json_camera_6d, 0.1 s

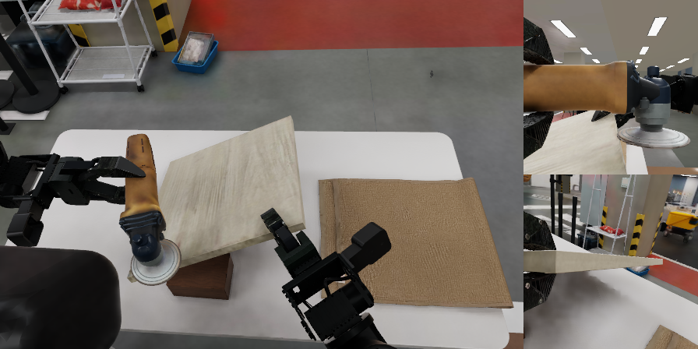R 16 86 751, -34 -39 85, 42 75 52, 17. L -207 14 712, 100 1 -9, 6 61 79, 50. Camera 886, -7 -59 -80
{"right": {"position": [0.016, 0.086, 0.751], "rotation": [0.841, -0.532, 0.093, 0.417, 0.749, 0.515], "gripper": 0.017}, "left": {"position": [-0.207, 0.014, 0.712], "rotation": [-0.061, 0.793, -0.606, 0.064, 0.609, 0.791], "gripper": 0.050}}

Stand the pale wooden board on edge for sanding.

{"right": {"position": [0.005, 0.117, 0.751], "rotation": [0.900, -0.424, 0.097, 0.316, 0.791, 0.524], "gripper": 0.000}, "left": {"position": [-0.191, 0.036, 0.702], "rotation": [-0.124, 0.784, -0.608, 0.077, 0.618, 0.782], "gripper": 0.009}}
